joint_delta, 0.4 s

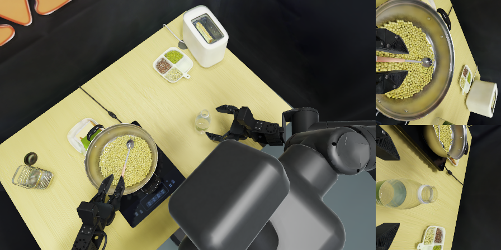R joints 74 -53 -11 -146 -32 6 -15, 267 -209 162, 77 36 -53, 42 -91 0, 100. L joints -93 93 -142 -127 49 -8 -2, 328 195 151, 54 -66 -52, -77 -64 1, 31. Camera 122 33 984, 22 -19 -96, -66 -75 0

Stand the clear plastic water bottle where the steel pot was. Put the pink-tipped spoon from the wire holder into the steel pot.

R685563353418508471543501 L470620592396513626428501
